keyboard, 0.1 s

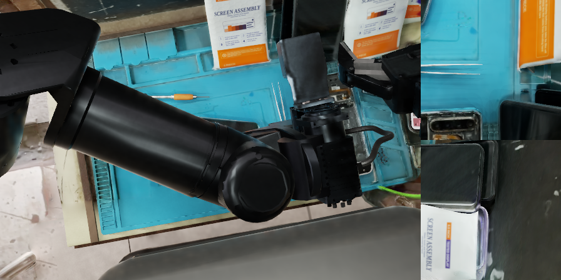R 211 622 241, -24 60 76, 96 1 29, 107. L 112 735 136, -6 95 29, 98 1 19, 24. Camera 761, 0 99 17, 100 0 0

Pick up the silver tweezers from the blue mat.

L> f1 x1
